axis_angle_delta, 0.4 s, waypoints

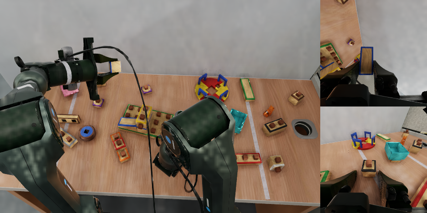R 302 -128 11, 74 -39 -54, -46 -89 1, 52. L 402 137 180, 63 -64 -43, 61 7 79, 31. Camera -112 -31 712, 58 3 -81, 6 -100 0

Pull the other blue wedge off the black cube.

right position: -2.7 0.9 3.1; rotation: -0.41 -0.88 -0.25 3.4; gripper: 5.4
left position: -3.0 -1.0 -2.7; rotation: 0.82 -0.08 -0.57 26.5; gripper: 0.0
